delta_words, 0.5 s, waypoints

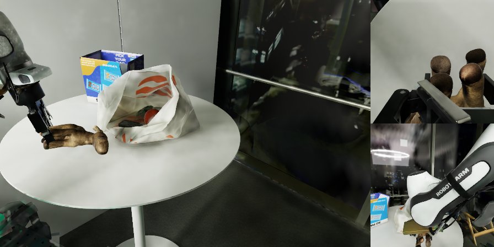R -391 382 644, 25 97 1, -42 10 90, 67. Camera 481, 2 45 89, 100 -3 0

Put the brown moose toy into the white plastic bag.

R right 4 up 8 away 1 tipright 1 close 39
